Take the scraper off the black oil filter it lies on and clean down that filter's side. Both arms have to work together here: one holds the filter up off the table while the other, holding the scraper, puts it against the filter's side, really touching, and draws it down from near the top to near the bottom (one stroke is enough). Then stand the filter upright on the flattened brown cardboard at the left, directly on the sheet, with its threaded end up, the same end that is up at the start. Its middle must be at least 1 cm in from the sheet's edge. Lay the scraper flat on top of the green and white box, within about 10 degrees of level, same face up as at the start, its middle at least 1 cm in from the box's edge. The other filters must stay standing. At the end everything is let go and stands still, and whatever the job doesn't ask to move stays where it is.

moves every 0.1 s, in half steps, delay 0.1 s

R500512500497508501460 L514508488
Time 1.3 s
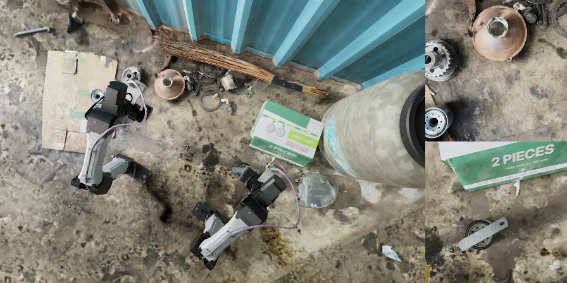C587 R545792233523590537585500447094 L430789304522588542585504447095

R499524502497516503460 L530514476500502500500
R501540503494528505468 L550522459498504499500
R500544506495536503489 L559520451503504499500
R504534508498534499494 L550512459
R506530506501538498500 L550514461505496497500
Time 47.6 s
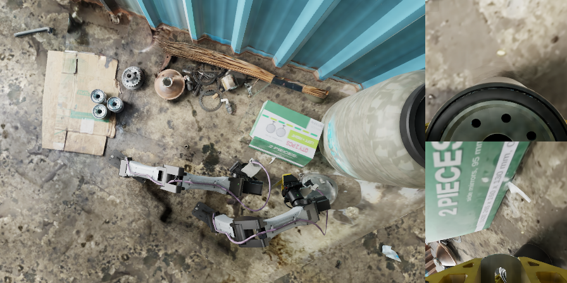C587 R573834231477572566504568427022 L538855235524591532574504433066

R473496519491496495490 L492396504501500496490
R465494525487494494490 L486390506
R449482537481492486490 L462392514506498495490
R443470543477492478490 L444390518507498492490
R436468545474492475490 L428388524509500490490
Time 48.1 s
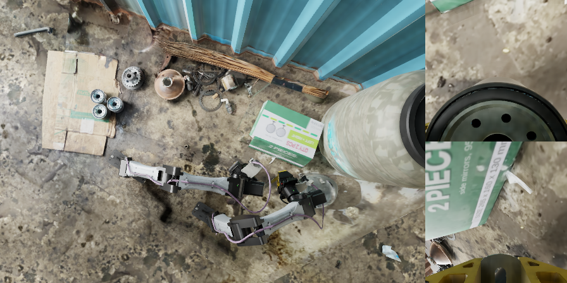C587 R567836235474575560506564423022 L535846235522592532574506433066

R438470546474494475490 L427386528510500482490
R442476545472496477490 L432392529511500476490
R443482543469498478490 L434406532514498475490
R467484525479502481490 L463424526511498476490
R465482525479504479490 L465430527511498476490
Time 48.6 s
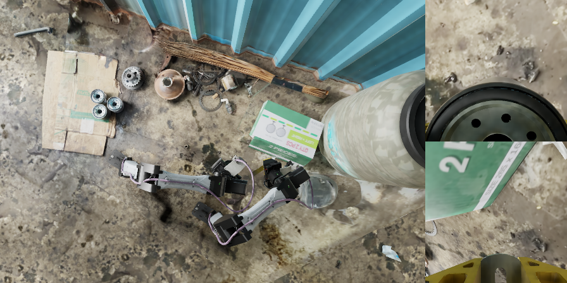C587 R552832245477586545520549415022 L517836239521591535574509433066

R462480528478502476490 L458432527513498477490
R448476539475500473490 L436430532515498479490
R461474532484500478490 L456428528513498479490
R468468530484504476490 L460424527511498476490
R467462532483504474490 L455428530513498477490
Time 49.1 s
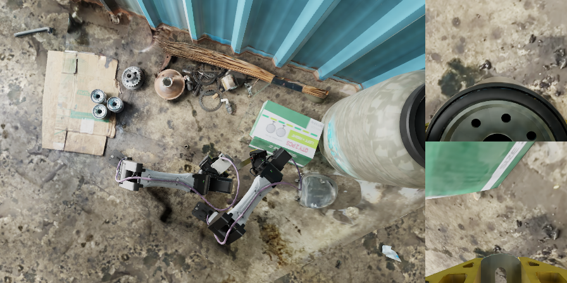C587 R541833252481593531527535410022 L505832242524589538574509433066

R456460541480502471490 L436436532514498481490
R440464544479498473490 L440436532514498481490
R451474531480504477490 L458438529512498481490
R465486519479508479490 L473446525512498483490
R475490513483508482490 L483454522511496485490
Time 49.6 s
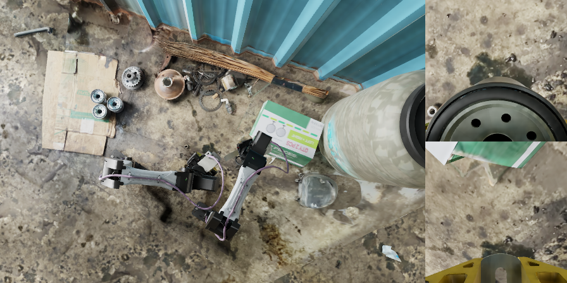C587 R529829260491598520534522409022 L493827246528587541574508433066

R484488510486506483490 L488458519510496486490
R488486505492506485490 L493460517509496486490
R489488501494506486490 L498460514509498486490
R488488498497504489490 L500462513507498485490
R488488498499502489490 L500462513507498485490
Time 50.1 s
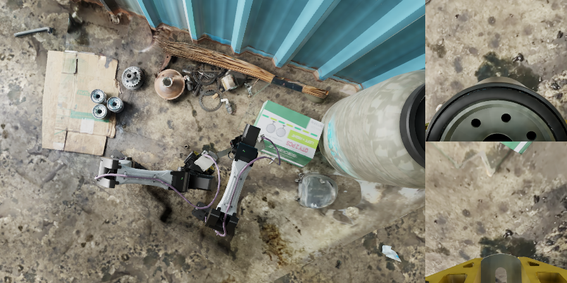C587 R524829262496599512533513407022 L491826247529586542574508433066

R488488498499502489490 L502462513507498485490
R489488496499502489490 L502462513507496485490
R487488494499502489490 L505466512506496487490
R494488494501502490490 L504478508505498491490
R500488494501500490490 L505490504
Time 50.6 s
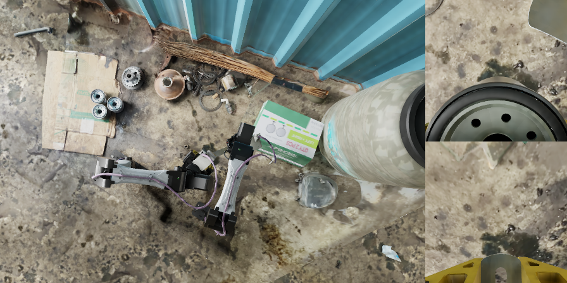C587 R521829262497599511533511406022 L490822248533583545575506434066

R504486493501500490490 L504494501
R504484495503500490490 L504496499
R504484495503500490490 L503498499
R504484495503500490490
R503484497502500492490
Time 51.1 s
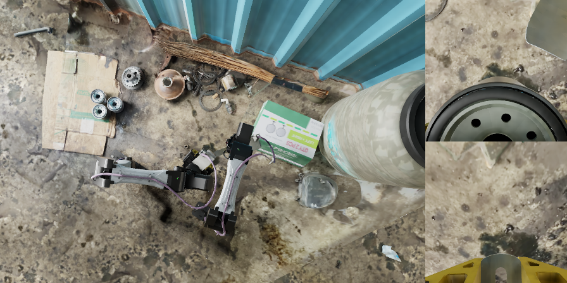C587 R521830262498599510533510406022 L491822249533583546575506434066

R501486496502500494490
R501492498
R500496500
hold
hold
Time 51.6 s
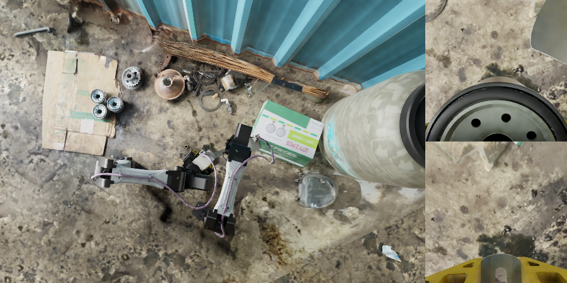C587 R521828261501599510533509406022 L491822249534582546575506434066

hold
R490506497
R481516492
R476516489
R478514491
R485508500
R491506501
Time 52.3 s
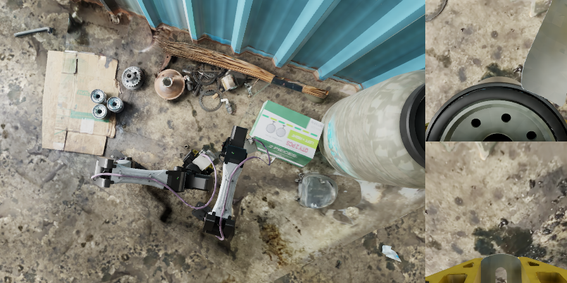C587 R518829259501599510534509406022 L491822249533583546575506434066

R491514501
R493522502 L503498499
R494534505 L503498499
R494542505 L504496499
R496550507 L504496499
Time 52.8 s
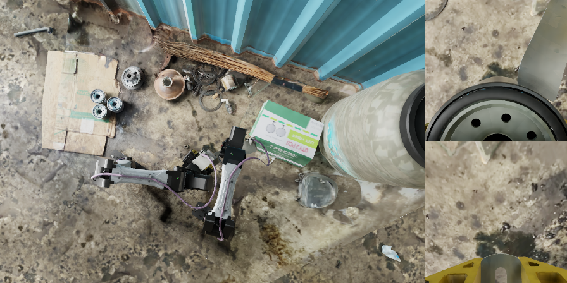C587 R518831259503599511533510406022 L490822249533583546575507434066

R495554509 L504496499
R495544509 L504496499
R493542508 L504496499
R494544506498498506490 L504498499
R492548504496498507490
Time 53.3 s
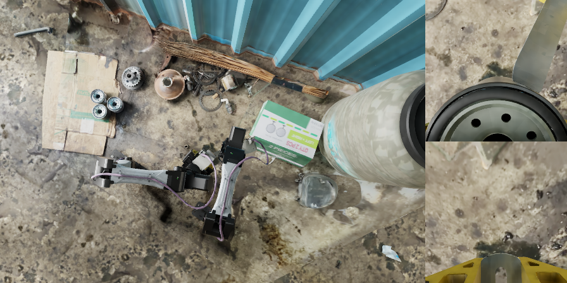C587 R519836260504599513533511406022 L490821248533583545575506434066

R493546502494498506490
R493544502494498506490
R493544502494498506490
R492546500493498508490
R492546500491498508490
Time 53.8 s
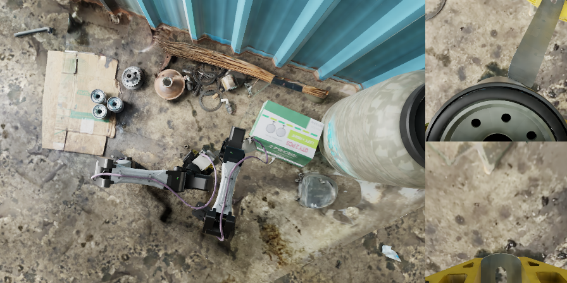C587 R519840261505599515533512406022 L491821248533583545575506434066

R492540498491498508490
R491534495491498508490
R492530493493498508490
R490530493493498508490
R490530493491498508490
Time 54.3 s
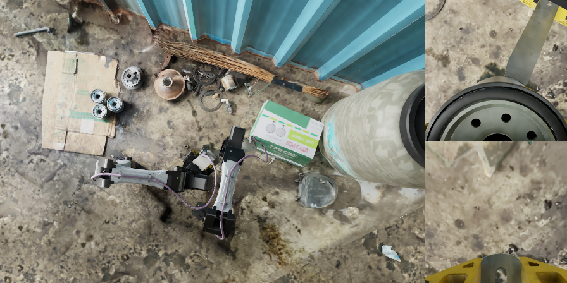C587 R519841262505599515533512406022 L491821248534583545575505434066

R490528493491498508490
R490524491491498508490
R490518491494498506490
R492510493496498505490
R496500499
